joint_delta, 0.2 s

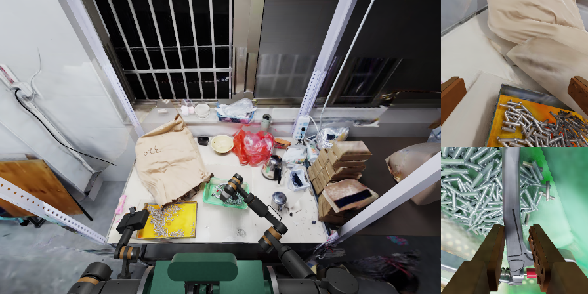R joints 147 -111 47 66 27 -104 8, 510 -70 74, 17 17 -97, -73 69 0, 16. L joints -61 -98 108 -146 24 51 -23, 428 431 100, 93 1 -38, 12 -96 27, 72. Camera -41 -54 1179, 64 2 -76, 0 -100 -3

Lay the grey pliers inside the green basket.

R476505487482492531490484 L497498504499503503501500
